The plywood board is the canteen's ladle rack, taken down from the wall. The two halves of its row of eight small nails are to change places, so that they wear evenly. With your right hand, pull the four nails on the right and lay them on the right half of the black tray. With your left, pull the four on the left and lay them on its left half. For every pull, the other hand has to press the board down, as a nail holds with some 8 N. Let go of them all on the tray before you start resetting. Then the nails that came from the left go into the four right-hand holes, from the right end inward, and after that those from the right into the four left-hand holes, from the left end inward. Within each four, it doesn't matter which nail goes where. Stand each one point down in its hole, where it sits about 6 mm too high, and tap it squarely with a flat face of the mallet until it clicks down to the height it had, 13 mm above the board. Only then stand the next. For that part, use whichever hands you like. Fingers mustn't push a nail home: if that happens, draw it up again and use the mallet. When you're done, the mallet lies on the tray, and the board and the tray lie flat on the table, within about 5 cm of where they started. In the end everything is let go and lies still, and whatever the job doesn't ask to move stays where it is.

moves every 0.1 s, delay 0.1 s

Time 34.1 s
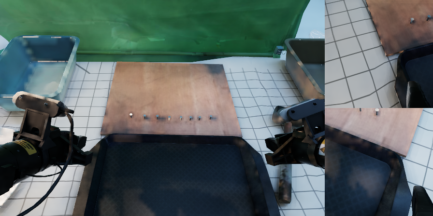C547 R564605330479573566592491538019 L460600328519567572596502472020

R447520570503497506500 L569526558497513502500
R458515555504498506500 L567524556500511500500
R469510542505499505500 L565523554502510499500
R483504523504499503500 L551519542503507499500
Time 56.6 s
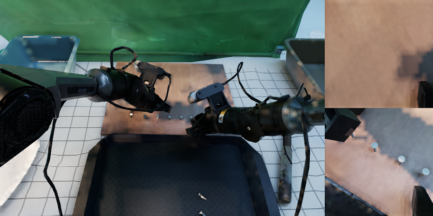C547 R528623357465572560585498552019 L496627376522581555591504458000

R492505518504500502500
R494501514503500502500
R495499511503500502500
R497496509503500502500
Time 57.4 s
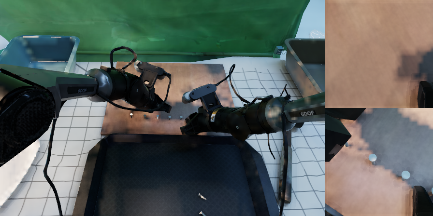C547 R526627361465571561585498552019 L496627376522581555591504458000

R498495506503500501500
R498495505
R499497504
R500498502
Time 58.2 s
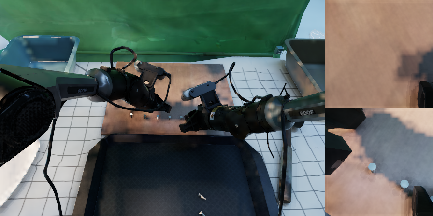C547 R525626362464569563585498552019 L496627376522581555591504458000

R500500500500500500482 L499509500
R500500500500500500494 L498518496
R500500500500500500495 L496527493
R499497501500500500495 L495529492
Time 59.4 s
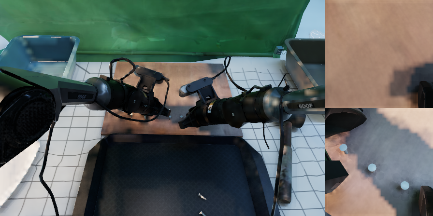C547 R525625363467576557585497553006 L496629376525576560591503459000

R501459496508501505495 L492528489492500504500
R507463484508501505495 L494520492492500505500
R514476473505500504495 L496507497493500504500
R515495470 L497498499493500504500
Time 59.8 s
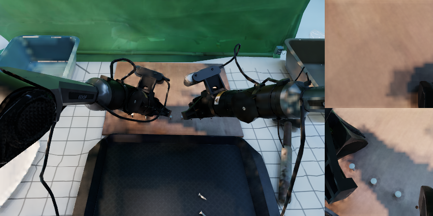C547 R527614362464569563586498552006 L497629376525576560591503458000

R512500474 L498489500494500503500
R506498486 L498491502496499502500
R503496493 L498493502
R501497496 L498497501
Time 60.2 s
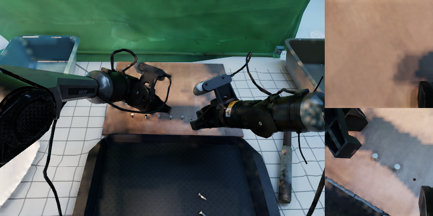C547 R530614355464569562586498552006 L496627375522580555591504458000

R501497497 L498498501
R501498497 L499498501
R500498497 L499498501
R500499497 L499499501
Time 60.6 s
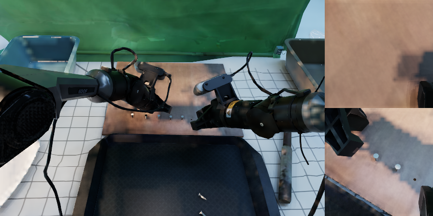C547 R530614355463569562585498552006 L496627375522581555591503459000

R500499498
hold
hold
hold
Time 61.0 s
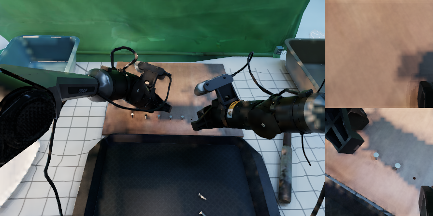C547 R531613354463569562585498552006 L496627375522581554591503459000

hold
R499502490496498496509 L495500501500499500509
R498503481493495492500 L491500501
R494508457483487483500 L482501500500497500500
R492511439475481475500 L474503499500496500500
R490513424468474469500 L476504499500496500500
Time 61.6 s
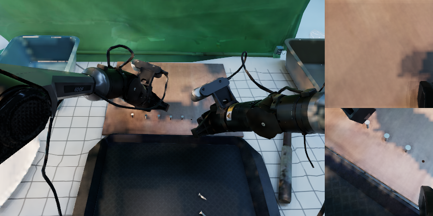C547 R530614347467579552581495559006 L493626376520581555592504461000

R491513418464471466500 L482503500501497500500
R494518429467473470500 L491501500
R497525441471477474500 L498501499
R500531463481486483500
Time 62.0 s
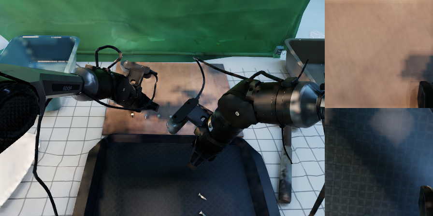C547 R525617326487598515558496582006 L487627376518581555593504464000

R501531480489492490500
R501523492495497495500
R501516496497498498500
R500510497
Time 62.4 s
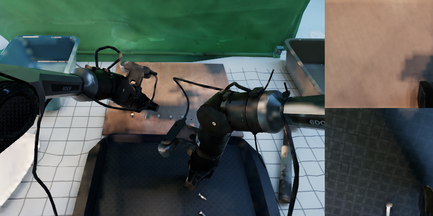C547 R525624320497600502550500587006 L487627376518581556593504464000

R501507497
R502506497
R502506497
R502506497
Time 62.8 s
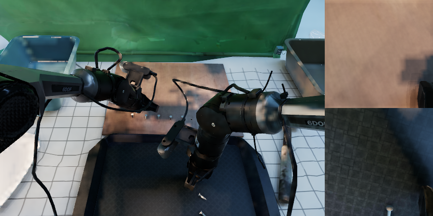C547 R525625320496600502549500587006 L487627376518581556593504464000

R502506497
R502505497
R502503498
R501502498
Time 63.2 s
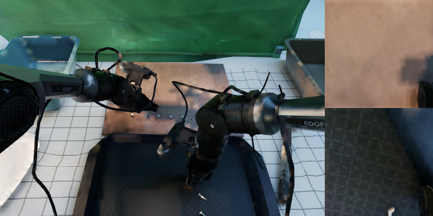C547 R525626319497600501549500587006 L487627376518581556593504464000

R501501499
R501501499
R501501499
hold
R500501499500500499514
R500501500500500499513
R500500500500501500506
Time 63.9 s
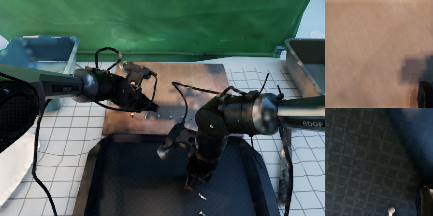C547 R525627319498600501549501587015 L487627376518581556593504464000

R499498501
R499498500
R500498501
R500492501
R500487501
R500478510505504504500
R498471520510507509500
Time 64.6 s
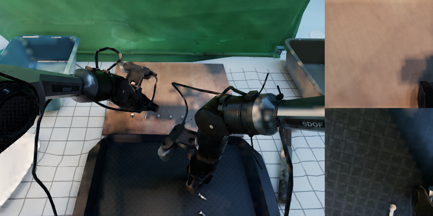C547 R525626319498600500549501587019 L487627375518581556593504464000

R497471543520515518500
R499476562527522526500
R500482578533526531500
R500483585535527533500
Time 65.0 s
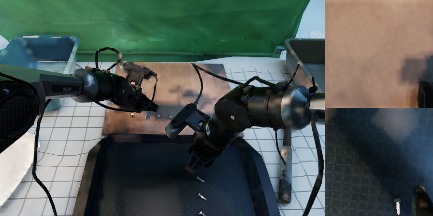C547 R525619330481596521563496577019 L487627375518581556593504464000

R496486580531522529500
R494490572527517525500
R491503554518510516500
R489512540511506510500
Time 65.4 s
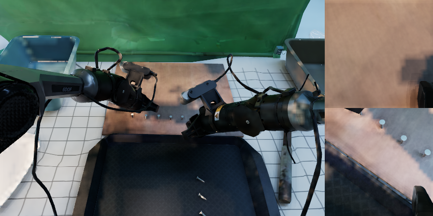C547 R524618352464575555581497558019 L487627375518581556593504464000

R488514528506502505500
R487511525504501503500
R490506520504501502500
R491504517504500502500
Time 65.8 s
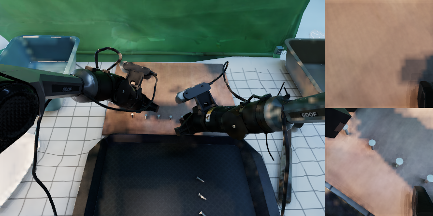C547 R521625359462571559583498556019 L487627375518581556593504464000

R493500513503500502500
R494498511503500502500
R495495509503499501500
R497495507503499501500
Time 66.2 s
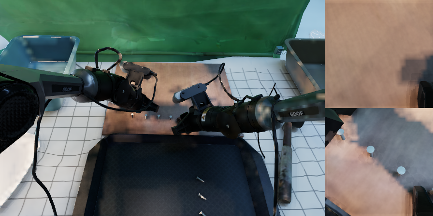C547 R520627361462571559583499555019 L487627375518581556593504464000

R497494506503499501500
R498495506503500501500
R498495506503500501500
R498495506
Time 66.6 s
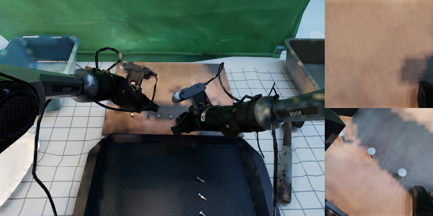C547 R519627361462571559583498556019 L487627375518581556593504464000

R499496504
R500498502
hold
hold
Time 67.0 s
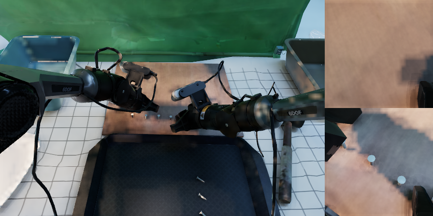C547 R519626363461569561583498556019 L487627375518581556593504464000

hold
hold
R501501500500500500482 L500503501500500500490
R501501500500500500482 L501507501
R500501500500500500494 L499516497
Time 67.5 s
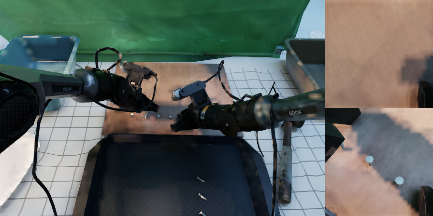C547 R519626363461569561583498556006 L487627376518581556593504464000

R500501499500500500495 L498525494
R499497501500500500495 L497529492
R498494503 L497528492
R495486507 L497525492497500501500
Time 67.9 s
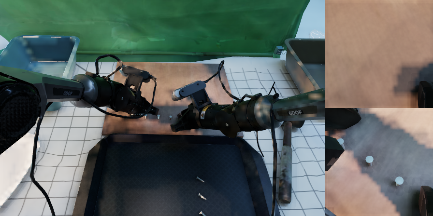C547 R519626363461569561583498556006 L487629375520578559593504464000

R493478511 L496525491495500502500
R492469512 L496525490494500503500
R490460514503500502495 L495525490494500503500
R491457513505500503495 L495525490494500502500
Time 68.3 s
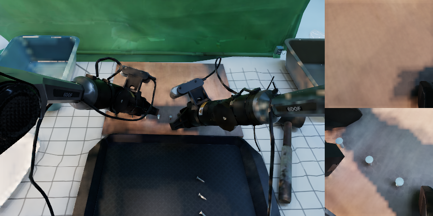C547 R519626363463573558583498556006 L487629376520577561593504464000

R491454512506500504495 L495525490494500503500
R495456503507500505495 L495524490493500503500
R500457496508499505495 L494525489493500503500
R507460484508499505495 L495516493493500503500
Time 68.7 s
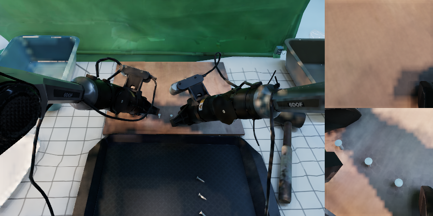C547 R519622364464574557583498555006 L488629376521576562593504464000

R514476473505499503495 L497505497493499503500
R516494470 L498496499493499503500
R513498475 L499487501494499502500
R506496486 L499489501496500501500
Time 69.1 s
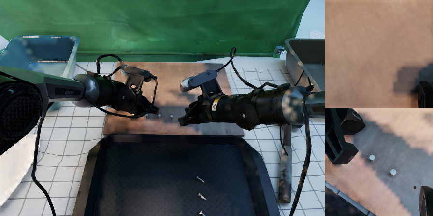C547 R523614357462570560583498555006 L487629376519579558593504464000

R501495493 L500491502
R499496497 L500491503
R499496497 L500490504
R499496497 L500490505
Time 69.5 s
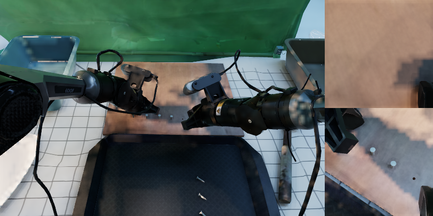C547 R524614355461570561583498555006 L487629375518582555593504463000

R499496497 L500490505
R499497498 L499491504
R500499498 L499493503
L500496502
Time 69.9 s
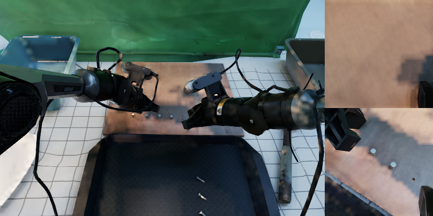C547 R525613355461569561583498555006 L488627375519581555593503463000

hold
hold
hold
hold
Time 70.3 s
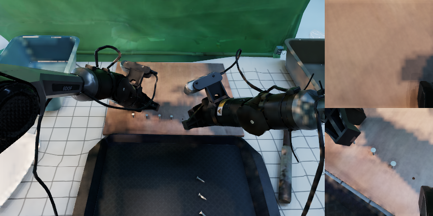C547 R525613355461569561583498555006 L487627376519581556593503464000

hold
R500502493497497495509
R500503485494494491500
R501507468485487480500
R502509456478480472500
R503511445471474467500
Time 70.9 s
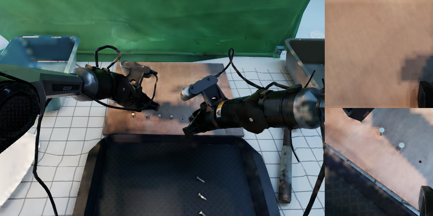C547 R525614349466579551577493563006 L487627376519581556593503464000

R504513439466470465500
R504519445468473470500
R505528452470477475500
R504532469480486484500
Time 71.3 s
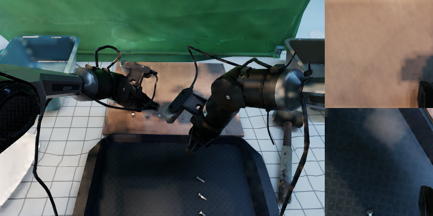C547 R525616334488598515552493585006 L487627376519581556593503464000

R502532483488492491500
R500523493494497497500
R499516497497498499500
R498510499
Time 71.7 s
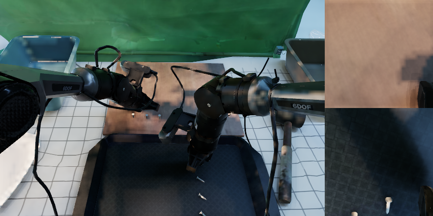C547 R525624329498600502543499590006 L487627376519581556593503464000

R499507498
R500506497
R500506497
R500506497
R500506497
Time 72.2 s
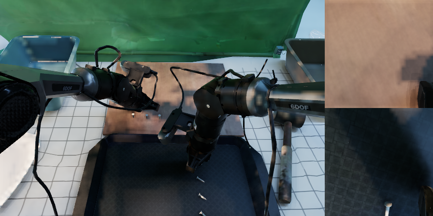C547 R525625330497600503543499590006 L487627376519581556593503464000

R500505497
R500503498
R500502499
hold
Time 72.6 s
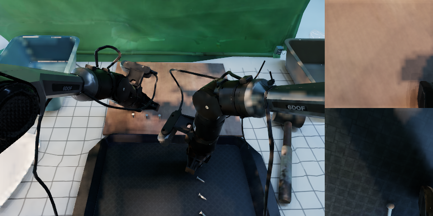C547 R525626329498600501542500591006 L487627376519581556593503464000

R501501499499501500514
R501501499499501500512
R501500500500500500507
R501499500
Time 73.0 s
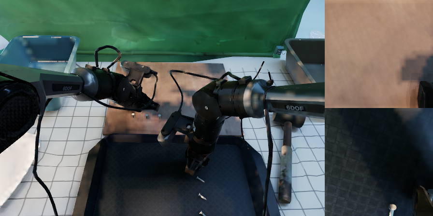C547 R525627329498600501543501590019 L487627376519581556593503464000

hold
hold
R500493501 L499495499501500500518
R500487501 L498489498501500500518
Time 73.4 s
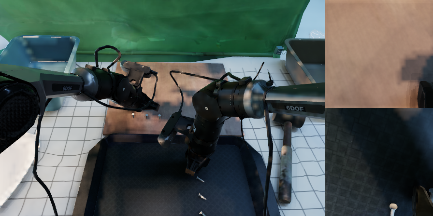C547 R525627329498600500543501590019 L487627376519581556593503464003

R496476512505504504500 L491482485504499499513
R491466523509507508500 L484478471506499498500
R481465548518515516500 L477484459510499496500
R476468568524521522500 L475489456513499494500
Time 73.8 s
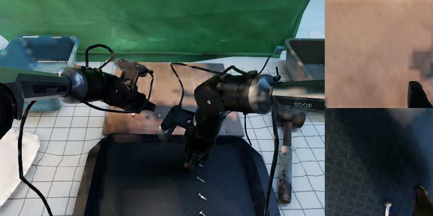C547 R523622332494600505545498589019 L484621370519578559593504464018

R471477584528525527500 L483501475511498495500
R468481591529526530500 L492509495508498496500
R468492591526524529481 L500514512506499497500
R469499588524521528481 L503519516503499498500
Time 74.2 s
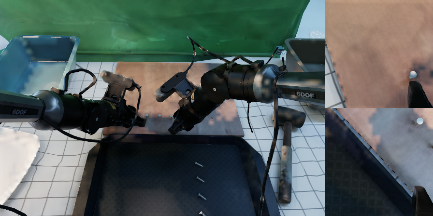C547 R516617351475591532565491575019 L480620361522572566593504464018

R474508573518515522494 L503521514
R478513559514511517500 L504516513
R485512538509506510500 L503510510
R490509524505504506500 L502508508
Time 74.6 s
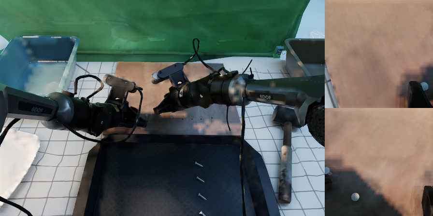C547 R507624374462574556581497559000 L481625365523570568594503465018

R495501514504501503500 L501506505
R497495510503500502500 L500505504
R498492508503500502500 L499504503
R499492508503501502500 L499503502
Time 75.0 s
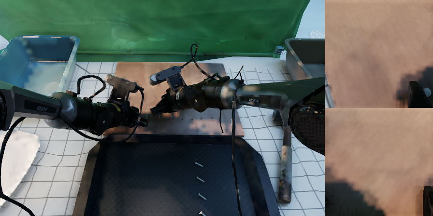C547 R506627377461572557582498558000 L481626366523570568594503465018

R499492507503501502500 L499503502
R499492507503501502500 L499503502
R499494506 L499503502
R500496504 L499502501
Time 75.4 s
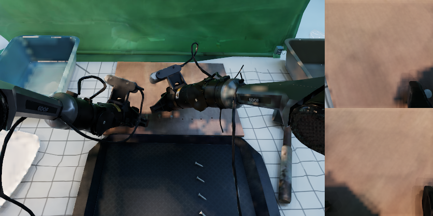C547 R505626378461571559582498557000 L481626367523570568594503466018

R500498502
hold
hold
hold
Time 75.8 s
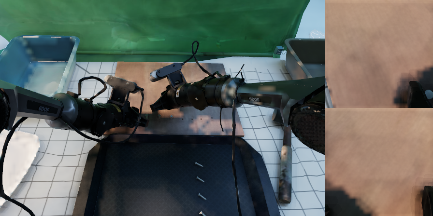C547 R505626379461570559582498557000 L481627367523569568594503466018

R500505499 L500500500500500500482
R500509499 L500500500500500500482
R502520496 L500500500500500500495
R504529492 L500500500500500500495
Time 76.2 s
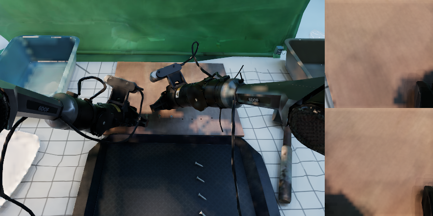C547 R505626379460569560582498557000 L481627367523569568594503466006

R506531490 L501498501500500500495
R507532489 L502495503
R508531488496500497500 L503487506
R508530487494500496500 L504480510
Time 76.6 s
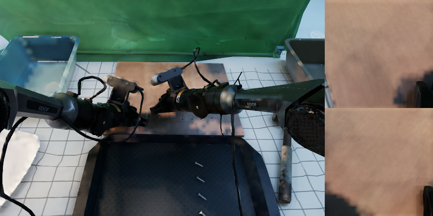C547 R505628380457565563582498557000 L481627367523570568594503466006

R508530487493500495500 L505471512
R508530486492500495500 L506463513
R509530486492500495500 L505460512505500498495
R509531486492500495500 L505458511507500497495
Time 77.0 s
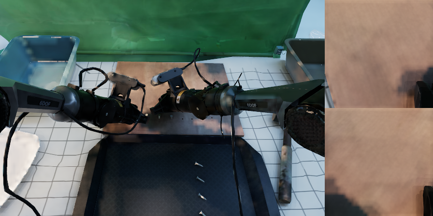C547 R505628380457563564582498557000 L481627368520575563594503466006

R508530487492500495500 L502459503508500497495
R509530486492500495500 L499461495508500497495
R508523488492500495500 L494468482507500497495
R506518490492500495500 L488489467
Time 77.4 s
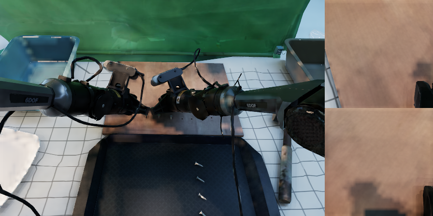C547 R504628380457563564582498557000 L481617368522570568594503466006

R505507493492500495500 L488498468
R502496496493500495500 L491497475
R502493496494500496500 L496494487
R501489497495500497500 L499494494
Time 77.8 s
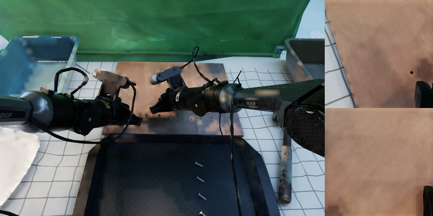C547 R505628380459567562582498557000 L477616359522570568594503466006

R501490497497500499500 L501495497
R500490498 L501495498
R500490500 L501496497
R500490500 L501496497
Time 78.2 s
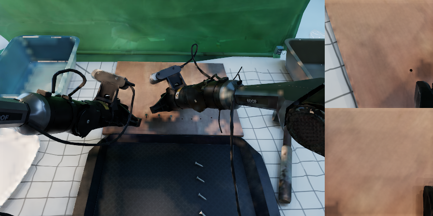C547 R505628379460570559582498557000 L477616359522570568594503466006

R500490500 L501497498
R500490500 L502498499
R499491501
R499492502
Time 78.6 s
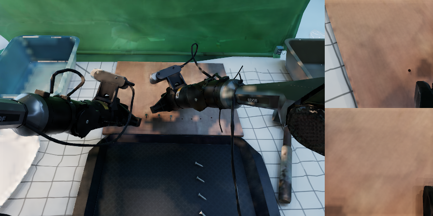C547 R505627379461571558582498557000 L477615358522569569594503466006

R499494502
R499496502
R499497501
R499498501
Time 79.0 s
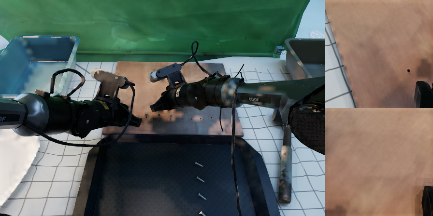C547 R505626379460571559582498557000 L477615358522569569594503466006

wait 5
R504500499499501499509 L502501491495497497509
R508500497498501498500 L505502482490493493500
R518502492495502496500 L511505461478484486500
R528504488493503495500 L516509443468476481500
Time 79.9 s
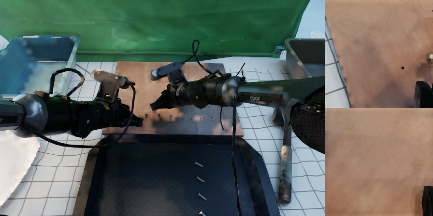C547 R506624379461571559583499556000 L479614355523571566595497470006

R534508484490504494500 L519511428460468482500
R536509483490504493500 L519512421457465485500
R529509485491503494500 L516512419457462492500
R522508488493502495500 L517510421459461497500
